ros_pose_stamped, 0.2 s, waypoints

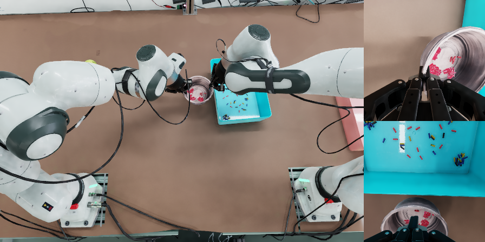R 422 -76 164, -1 28 -96, -100 -8 -2, 2. L 418 47 113, 2 -35 -94, 6 -93 35, 6. Camera -20 55 1069, 30 1 -96, -3 -100 -2
right_pose: {position: {x: 0.4219, y: -0.0757, z: 0.1641}, orientation: {x: -0.727, y: 0.672, z: 0.097, w: 0.101}}
right_gripper: {position: 0.0023}
left_pose: {position: {x: 0.4178, y: 0.0468, z: 0.1127}, orientation: {x: 0.983, y: 0.033, z: 0.005, w: 0.178}}
left_gripper: {position: 0.0059}

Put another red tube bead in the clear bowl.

right_pose: {position: {x: 0.4236, y: -0.0399, z: 0.1311}, orientation: {x: -0.728, y: 0.663, z: 0.127, w: 0.119}}
right_gripper: {position: 0.0000}
left_pose: {position: {x: 0.4177, y: 0.0469, z: 0.1127}, orientation: {x: 0.983, y: 0.033, z: 0.005, w: 0.179}}
left_gripper: {position: 0.0002}
